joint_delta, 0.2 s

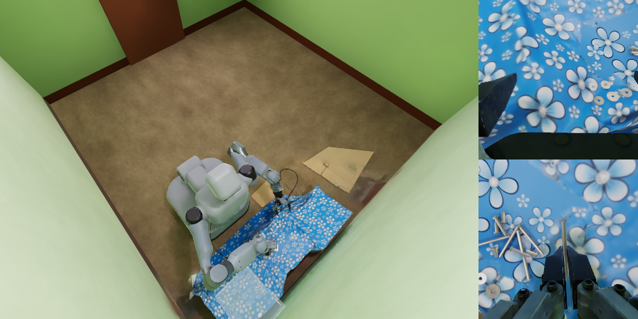R joints -143 -71 90 108 132 -29 39, 412 68 74, 23 25 -94, 74 -67 0, 4. L joints 121 -72 -71 -135 -26 29 34, 295 320 108, 77 -26 -59, -29 -96 4, 101. Camera 440 -253 1860, -36 31 -88, 66 76 0

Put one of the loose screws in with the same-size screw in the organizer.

R542547465528472489445496
